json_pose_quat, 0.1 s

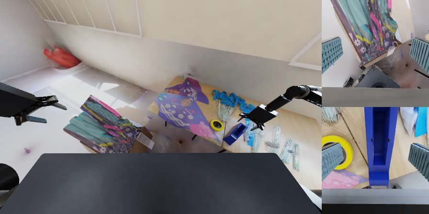R 443 -655 151, 0 -1 -100, -81 -58 0, 84. L 358 502 428, 31 -3 -95, 63 -74 22, 84. Base. Camera 109 -2 787, 64 0 -77, 0 -100 0
{"right": {"position": [0.443, -0.655, 0.151], "rotation": [0.002, 0.889, -0.457, 0.003], "gripper": 0.084}, "left": {"position": [0.358, 0.502, 0.428], "rotation": [0.068, 0.922, 0.354, 0.140], "gripper": 0.084}, "base": [0.000, 0.000, 0.000]}

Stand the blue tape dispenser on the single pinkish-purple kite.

{"right": {"position": [0.441, -0.652, 0.145]}, "left": {"rotation": [0.068, 0.922, 0.355, 0.140]}}
